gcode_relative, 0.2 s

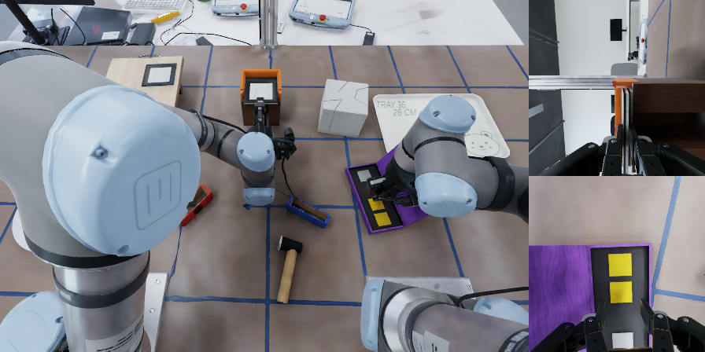R 321 -301 68, 0 0 -100, -20 98 0, 44. L 594 26 121, 100 1 0, 0 0 -100, 6. Camera 4 -2 725, 49 2 -87, 2 -100 -1

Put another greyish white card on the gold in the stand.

T2 G91 G1 X0.0 Y-0.1 Z0.6 A0.0 B0.0 C0.0 S24.3
